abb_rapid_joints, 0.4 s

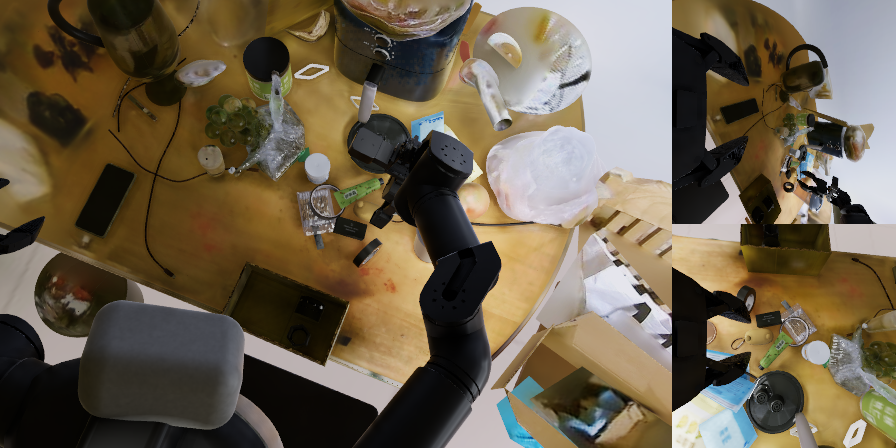R joints -83 -19 112 -54 -41 25 58, 526 -122 64, -13 25 -96, 99 -3 -14, 57. L joints 33 8 60 -140 0 45 -77, 265 448 234, 75 -30 -59, -37 -93 0, 92. Camera 131 -184 1410, 24 9 -97, 37 -93 0
T_ROB_R: MoveAbsJ [-82.8,-18.9,112.3,-53.8,-40.9,25.0,57.7], vmax, fine, tool0;
T_ROB_R: g_MoveTo 56.7;
T_ROB_L: MoveAbsJ [32.7,7.9,60.3,-139.8,-0.1,45.2,-76.8], vmax, fine, tool0;
T_ROB_L: g_MoveTo 92.4;

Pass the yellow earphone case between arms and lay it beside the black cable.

T_ROB_R: MoveAbsJ [-79.0,-15.8,112.4,-48.4,-40.2,22.5,56.7], vmax, fine, tool0;
T_ROB_R: g_MoveTo 57.7;
